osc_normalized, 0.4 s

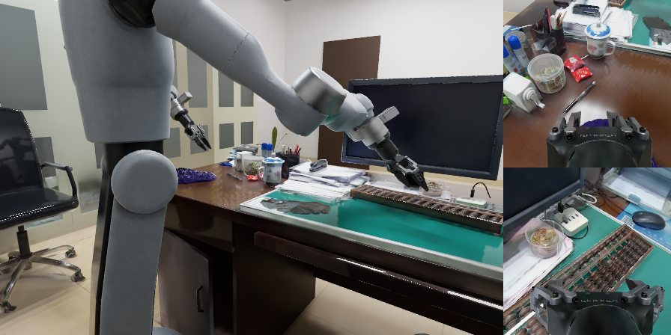R 715 -324 67, 46 -47 -75, -54 -82 18, 102. L 370 415 118, 43 -51 -75, -77 -64 0, 44. Camera -142 -814 313, 50 84 -21, 86 -51 0

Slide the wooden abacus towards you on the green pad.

[0.122, -0.061, -0.001, -0.011, 0.003, -0.069, -1.00, 0.000, 0.000, 0.000, 0.000, 0.000, 0.000, 0.11]
